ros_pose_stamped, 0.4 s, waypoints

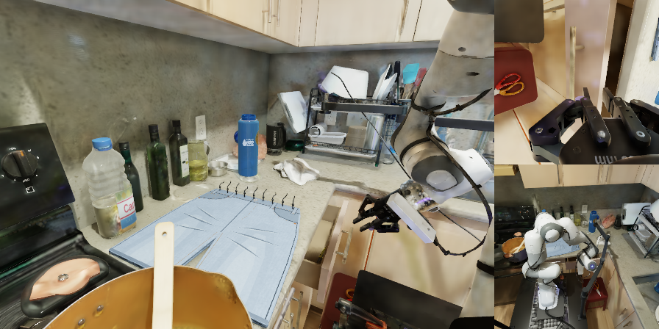R 213 -373 -4, 65 -5 -76, 76 4 64, 27. Camera 201 372 432, 47 -81 -34, -86 -51 1
pose: {position: {x: 0.2133, y: -0.3727, z: -0.0042}, orientation: {x: 0.656, y: 0.671, z: 0.220, w: 0.266}}
gripper: {position: 0.0266}

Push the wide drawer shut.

pose: {position: {x: 0.2091, y: -0.3863, z: -0.0408}, orientation: {x: 0.655, y: 0.654, z: 0.234, w: 0.298}}
gripper: {position: 0.0160}
